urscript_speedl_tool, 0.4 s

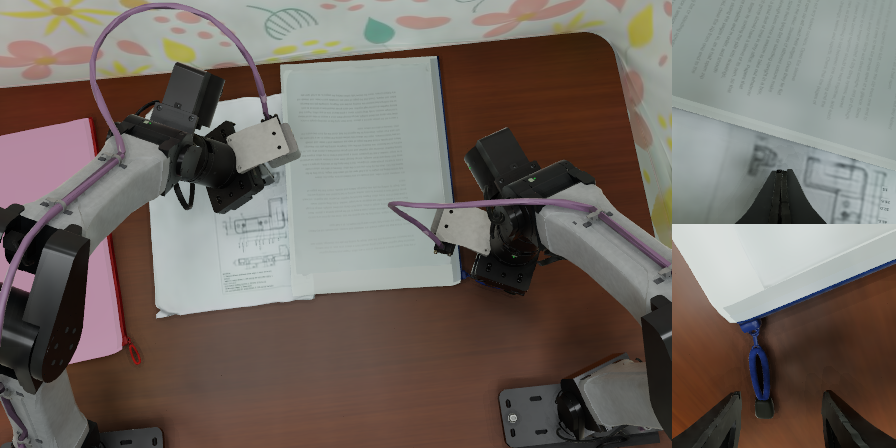R 209 979 203, -2 100 -8, 34 8 94, 42. L -95 978 320, 53 84 9, 34 -11 -93, 0. Camera 1018, 0 97 25, 100 0 0

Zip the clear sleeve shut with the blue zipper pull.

speedl(in_tool([-0.009, -0.021, 0.010, -0.06, -0.05, -0.09]), a=5) # right
rq_move(137) # right
speedl(in_tool([-0.004, -0.001, -0.001, 0.00, 0.00, -0.01]), a=5) # left
rq_move(255) # left
